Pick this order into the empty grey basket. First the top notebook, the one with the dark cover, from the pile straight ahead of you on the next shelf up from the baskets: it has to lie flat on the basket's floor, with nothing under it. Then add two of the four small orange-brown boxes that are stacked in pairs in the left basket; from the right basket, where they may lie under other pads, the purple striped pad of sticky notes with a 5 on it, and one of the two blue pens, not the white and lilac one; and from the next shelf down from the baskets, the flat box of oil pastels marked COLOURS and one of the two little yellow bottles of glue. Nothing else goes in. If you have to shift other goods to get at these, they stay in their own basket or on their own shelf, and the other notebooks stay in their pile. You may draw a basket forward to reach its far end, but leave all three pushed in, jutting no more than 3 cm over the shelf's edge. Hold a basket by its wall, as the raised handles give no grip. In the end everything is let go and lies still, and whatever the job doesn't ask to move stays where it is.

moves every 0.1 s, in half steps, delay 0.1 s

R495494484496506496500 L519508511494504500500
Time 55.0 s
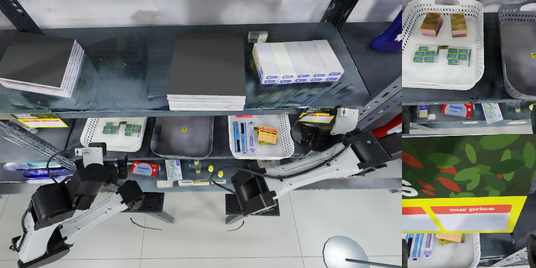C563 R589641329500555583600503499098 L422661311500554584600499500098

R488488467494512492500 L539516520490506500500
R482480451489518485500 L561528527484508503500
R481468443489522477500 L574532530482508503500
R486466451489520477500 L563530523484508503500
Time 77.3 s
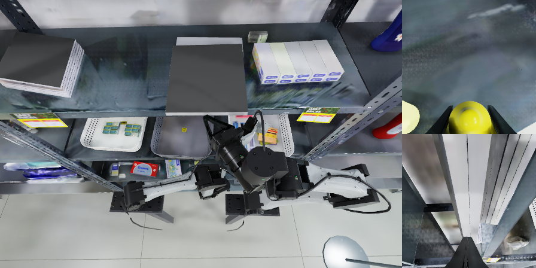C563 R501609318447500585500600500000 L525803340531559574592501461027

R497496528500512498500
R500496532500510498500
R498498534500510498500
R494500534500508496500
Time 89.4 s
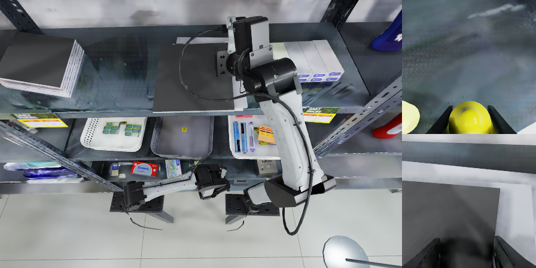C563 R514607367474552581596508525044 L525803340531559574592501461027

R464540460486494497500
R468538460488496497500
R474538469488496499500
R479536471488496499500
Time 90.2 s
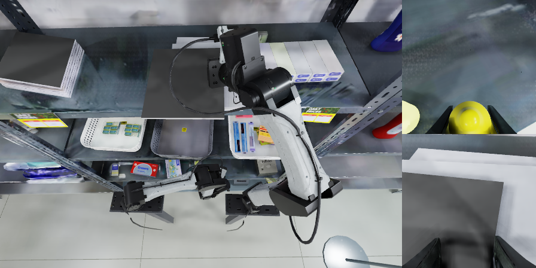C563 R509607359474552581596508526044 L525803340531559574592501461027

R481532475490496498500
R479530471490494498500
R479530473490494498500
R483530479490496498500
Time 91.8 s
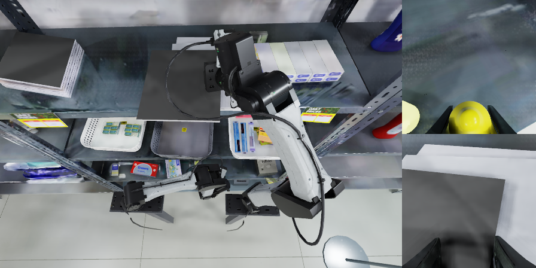C563 R507607356474552581596508526044 L525803340531559574592501461027

R501468484498496504500
R503448482500498508500
R503440482503500512500
R496440458501502524500
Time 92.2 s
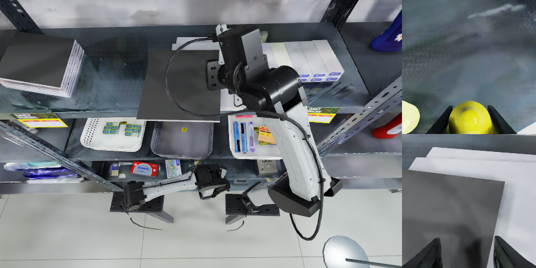C563 R507602353471553580595510528044 L525803340531559574592501461027

R489440434500504536500
R480454419496506544500
R480464417494508546500
R495476438494512538500
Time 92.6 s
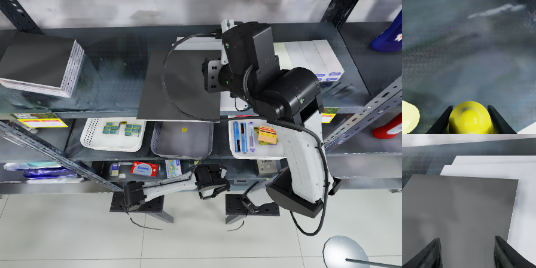C563 R503594343461549578592524531044 L525803340531559574592501461027

R501482436494514540495
R497490430490514543495
R500492450492514534500
R502492458492516538500
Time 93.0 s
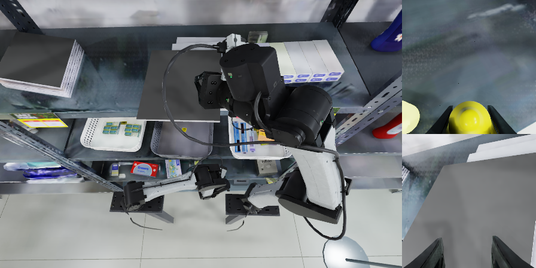C563 R500591331451544575585542531040 L525803340531559574592501461027

R496498450490516543500
R493504438486512549495
R501502442487516553500
R508504450485518555500
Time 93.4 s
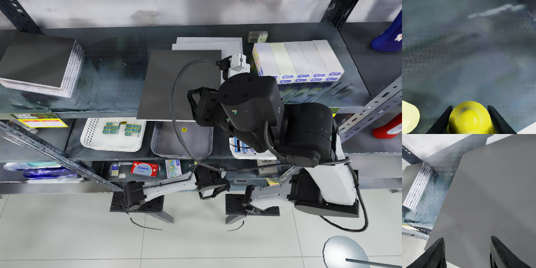C563 R495592319442538572575559530037 L525803340531559574592501461027

R506508456485520555500
R506516462483520553500
R508520468483520553500
R513524473483520553500
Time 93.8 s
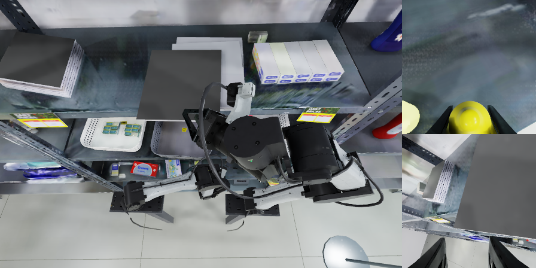C563 R493593309433529569559576525036 L525803340531559574592501461027

R519526479483522553500
R524532491482522551500
R528536499482524549500
R535544512484524545500
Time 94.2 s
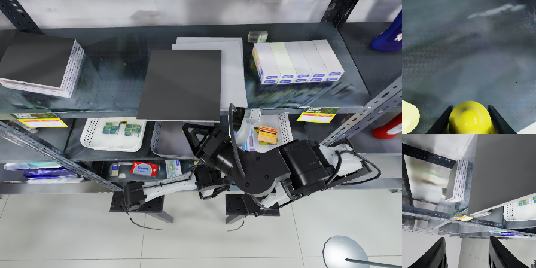C563 R492598302429516568534593514036 L525803340531559574592501461027

R537544522484524541500
R533534522489520527500
R525530521493516518500
R521526519493514516500
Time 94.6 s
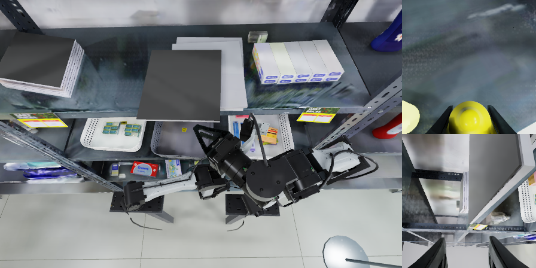C563 R496603304432507573514599504036 L525803340531559574592501461027

R521528519495512514500
R521524521495512512500
R517520515496508508500
R515518513498508506500
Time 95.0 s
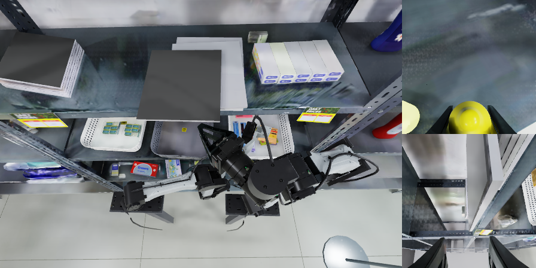C563 R498605307435504576507600501036 L525803340531559574592501461027

R513518513498506508500
R513520515498506508500
R513520513498506504500
R506516506
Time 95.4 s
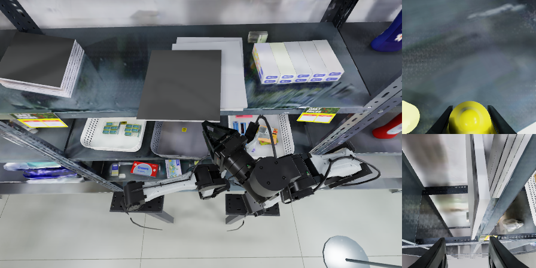C563 R500606309438502578502600499036 L525803340531559574592501461027

R502514502
R502514502
R502514502
R502514500
R502514500
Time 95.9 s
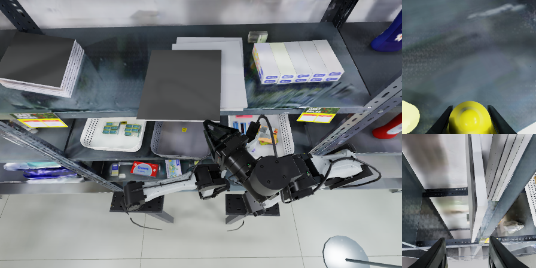C563 R501606309438502579501600499036 L525803340531559574592501461027

R502514500
R502514500
R500514500
R500514500
R502514500
R502514500
R502514500
R502514500
R502514500
R502514500
R500510500
R500506500
hold
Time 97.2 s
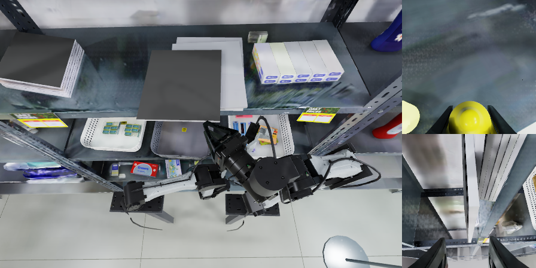C563 R501608309438502579502600499036 L525803340531559574592501461027

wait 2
R496506510500502502500
R493508520500504502500
R487506529502506502500
R481504527504504500500
